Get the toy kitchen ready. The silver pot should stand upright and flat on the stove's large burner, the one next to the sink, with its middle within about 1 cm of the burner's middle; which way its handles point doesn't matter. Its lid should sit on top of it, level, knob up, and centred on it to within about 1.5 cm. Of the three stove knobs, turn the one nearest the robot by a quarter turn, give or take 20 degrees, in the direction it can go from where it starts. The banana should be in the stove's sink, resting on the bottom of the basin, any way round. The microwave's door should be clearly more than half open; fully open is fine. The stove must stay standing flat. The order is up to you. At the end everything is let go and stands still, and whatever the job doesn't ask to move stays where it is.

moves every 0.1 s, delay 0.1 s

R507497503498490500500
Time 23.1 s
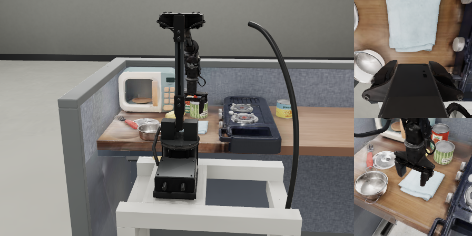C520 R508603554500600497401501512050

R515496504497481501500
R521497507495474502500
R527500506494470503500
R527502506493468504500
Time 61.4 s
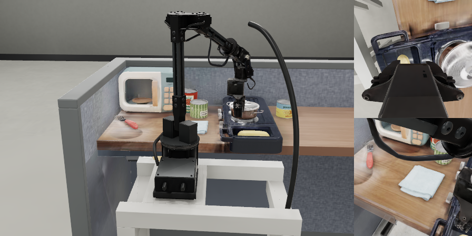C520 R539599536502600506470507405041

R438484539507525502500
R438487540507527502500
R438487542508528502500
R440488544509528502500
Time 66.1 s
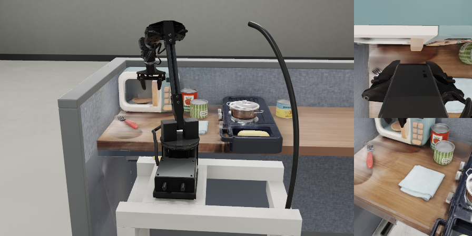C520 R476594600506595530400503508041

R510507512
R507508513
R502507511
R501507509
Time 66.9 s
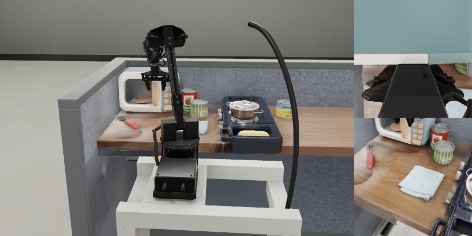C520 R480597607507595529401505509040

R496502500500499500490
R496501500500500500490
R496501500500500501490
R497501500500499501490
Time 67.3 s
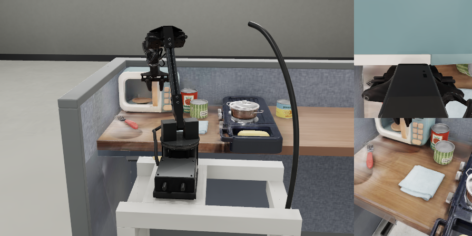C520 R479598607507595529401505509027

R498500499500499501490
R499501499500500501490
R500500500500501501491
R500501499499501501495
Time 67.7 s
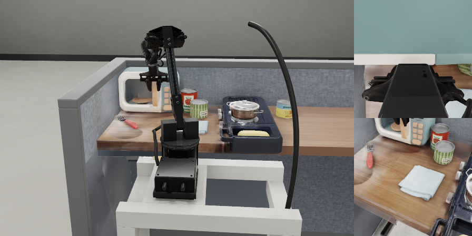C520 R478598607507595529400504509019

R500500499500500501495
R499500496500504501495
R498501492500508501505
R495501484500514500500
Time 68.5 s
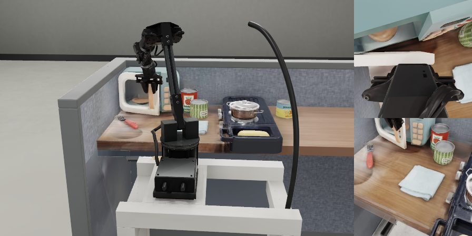C520 R475598598516595526409505541019

R474499472500529500500
R475500478500526500500
R476500482500522500500
R483500488500515500500
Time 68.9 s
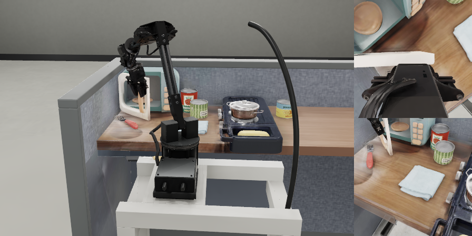C520 R468598589525595517432504573019

R487500492500510500500
R493500496500505499514
R496500498500502499513
R498500499500500500509
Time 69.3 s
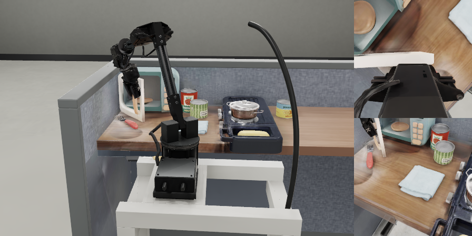C520 R464598586527595514443504582027

R498501498
R498501498
R498501498
R496491497499500501500
R495481496498500502500
R493464497496499506500
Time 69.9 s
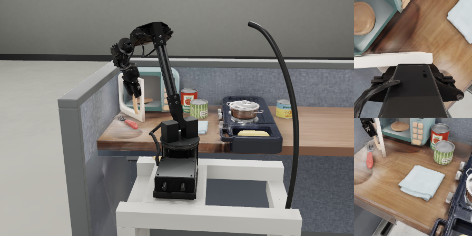C520 R465596586528595513444506583032

R492453499494499510500
R498456507495500512500
R508467514495501512500
R522485522494502511500
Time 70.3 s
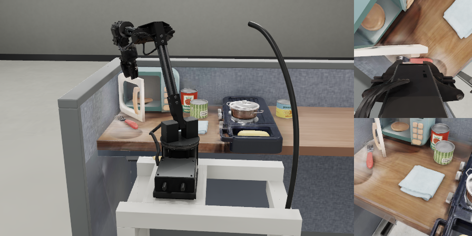C520 R463580587517598507442504581032

R530502528493502509500
R524522522493502508500
R514534514494502508500
R501532504496500505500
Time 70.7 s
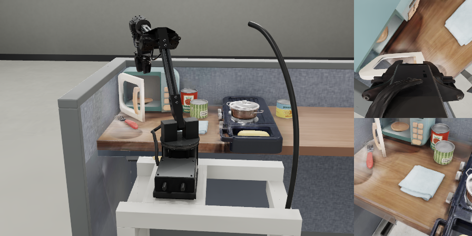C520 R473581596506600500443504582032

R494526498497500502500
R485515490498505501500
R479506484498510502500
R478502483499514502500
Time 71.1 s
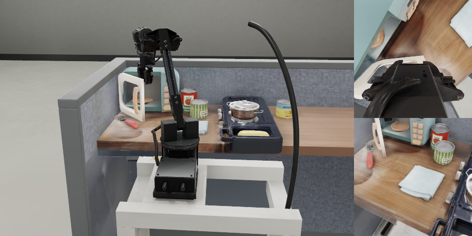C520 R473590596505600496449506586032

R474497484500516502500
R475498486500514502500
R478500488499511502500
R485500491499505502500
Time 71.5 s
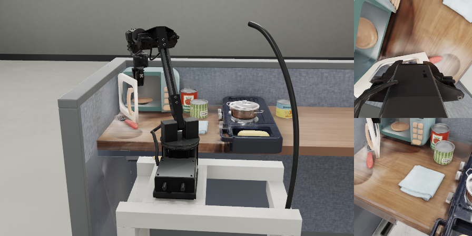C520 R468590592504600496470504595032

R490500494
R493500495
R493500496
R493500496
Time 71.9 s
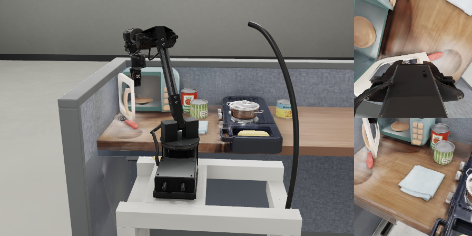C520 R466590591504600496473504596032

R493500496
R493500496
R493500496
R493500496
R493500496
R493500496
R493500496
R493500496
R493500496
R493500496
R493500496
R493500496
R495499497
R496500498
R498500499
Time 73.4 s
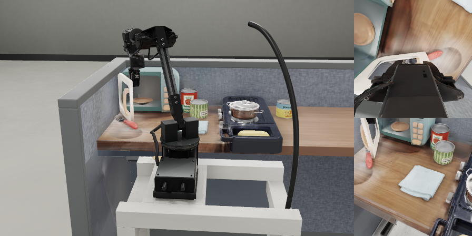C520 R465590590502600496472505596032

R498500499
R498500499
R498500499
R498500499
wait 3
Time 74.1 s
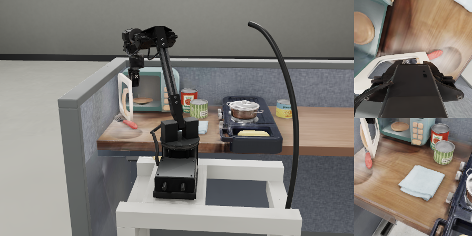C520 R465590590502600496472505596032

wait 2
R499499499500502500500
R497499498500504500500
R496500498500504500500
R496500498500503500500
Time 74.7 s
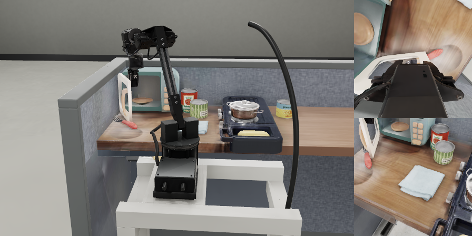C520 R464590590502600496476505597032

R498500498
hold
R507498501
R514496502
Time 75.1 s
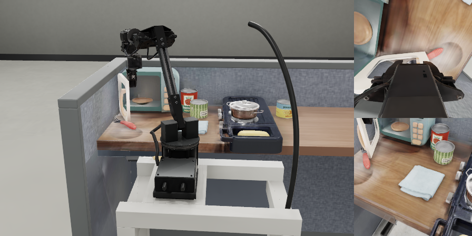C520 R463590589502600495478505597032

R526489494500501499519
R534483487501501500519
R539477481501501500511
R541474478
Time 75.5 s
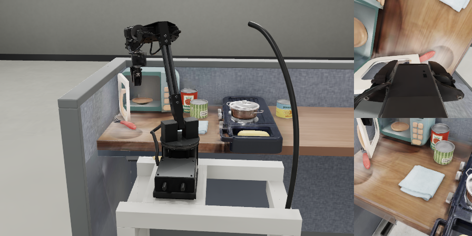C520 R469586584502600495476505597049

R531479481
R522484487
R514493494
R509498498
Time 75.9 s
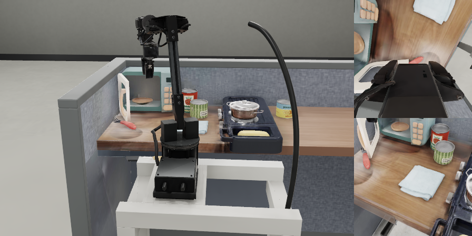C520 R478579578501600497477503597050

R506500500
R506500501
R506500501
R506500501
R506500501
R506500501
R506500501
R506500501
R506500501
R506500501
R506500501
R505500501
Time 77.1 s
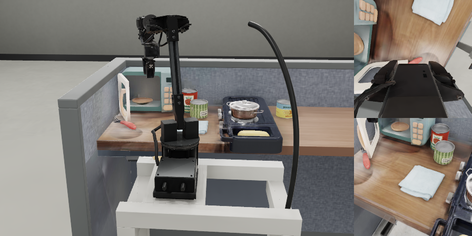C520 R479579577501600496477504597050

R503500501
R502500500
hold
hold
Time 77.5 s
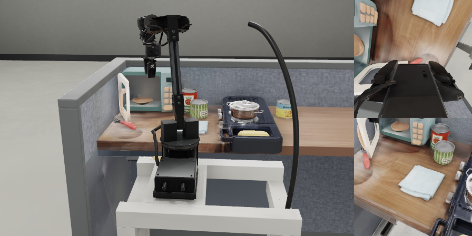C520 R479579577501600496478504597050

hold
hold
hold
hold
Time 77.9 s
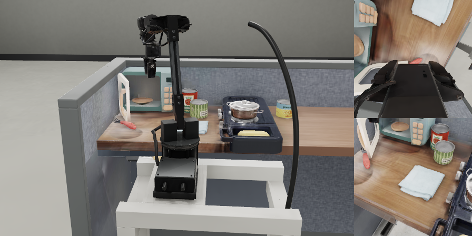C520 R479579577501600496478504597050

hold
hold
hold
hold
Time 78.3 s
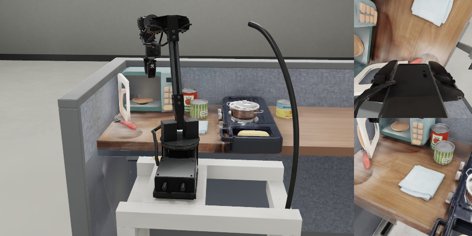C520 R479579577501600496478504597050

hold
hold
hold
hold
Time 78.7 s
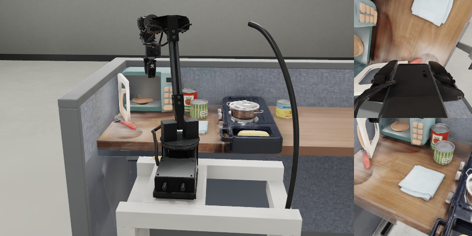C520 R479579577501600496478504597050

done
